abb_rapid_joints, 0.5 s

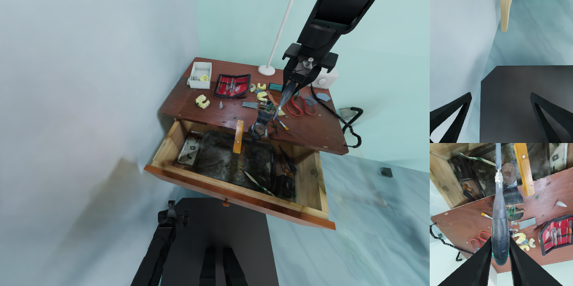R joints -107 37 100 -94 -31 89 17, 521 -192 161, -1 1 -100, 57 82 0, 26. L joints -34 -4 -1 80 3 0 -15, 221 224 -363, 50 0 -86, -1 -100 -1, 99. Torso joints 140. Base. Camera 219 24 382, 50 0 -87, -1 -100 0
T_ROB_R: MoveAbsJ [-106.5,36.9,99.9,-93.8,-30.8,89.3,17.0], vmax, fine, tool0;
T_ROB_R: g_MoveTo 25.7;
T_ROB_L: MoveAbsJ [-34.1,-3.8,-0.7,79.7,3.4,0.0,-15.4], vmax, fine, tool0;
T_ROB_L: g_MoveTo 99.0;
Set_torso [140.0];
Set_base [0.0,0.0,0.0];

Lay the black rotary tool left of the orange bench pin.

T_ROB_R: MoveAbsJ [-110.9,26.8,105.5,-101.1,16.0,78.3,-34.0], vmax, fine, tool0;
T_ROB_R: g_MoveTo 15.0;
